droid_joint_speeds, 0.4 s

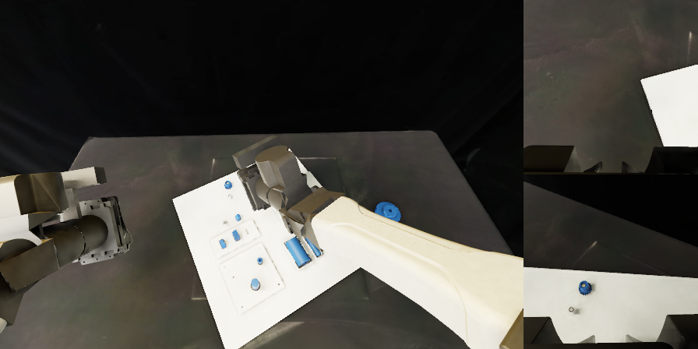R joints 32 114 76 2 2 1, 453 25 63, 70 40 -59, 49 -87 0, 33. L joints 9 81 60 -34 0 0, 329 300 113, 57 9 -82, 15 -99 0, 22. Camera 173 26 553, 56 -3 -83, -7 -100 -1

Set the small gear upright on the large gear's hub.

[0.07, 0.15, 0.20, 0.00, -0.03, -0.02, 0.54, 0.00, 0.00, 0.00, 0.00, 0.00, 0.00, 0.70]
